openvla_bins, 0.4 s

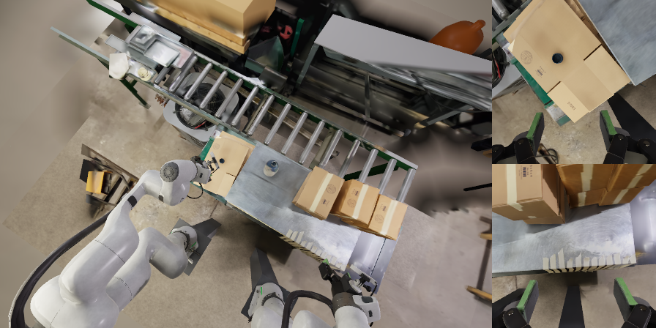R 365 420 760, 25 -18 95, 84 52 -12, 86. L -207 29 979, 17 0 99, 45 89 -8, 66. Camera 1219, 0 -21 -98

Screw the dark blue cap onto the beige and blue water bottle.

128 128 128 128 128 128 255 135 120 166 122 116 164 195
